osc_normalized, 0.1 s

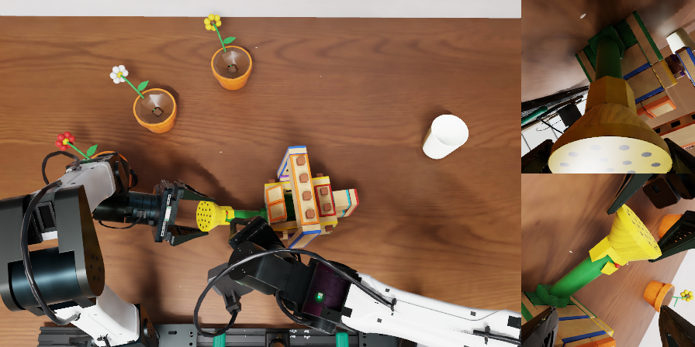R 184 58 142, 56 43 -71, 52 49 70, 61. L 231 137 99, -1 -92 -38, 85 -21 49, 62. Camera 24 31 901, 34 0 -94, 0 -100 0

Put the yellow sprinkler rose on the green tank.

[0.000, 0.000, 0.000, 0.000, 0.000, 0.000, -0.36, -0.007, -0.002, -0.002, 0.021, -0.132, -0.087, 0.54]
